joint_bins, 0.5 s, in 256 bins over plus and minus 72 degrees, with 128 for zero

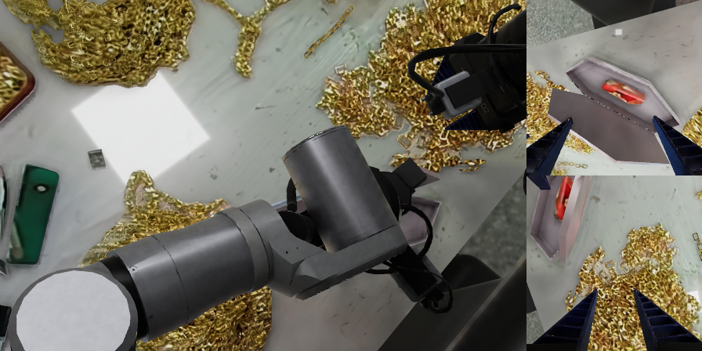R joints 11 -69 20 -142 -48 59 -110, 205 -208 80, 23 38 -90, 93 -35 9, 48. L joints -91 37 -97 -124 -109 -55 -13, 186 -24 98, -12 -21 -97, 17 96 -23, 103. Camera 187 169 973, 15 -17 -97, -75 -66 0

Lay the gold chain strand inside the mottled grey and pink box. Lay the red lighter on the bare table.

76 142 146 157 114 161 117 106 123 118 124 132 128 123 137 254
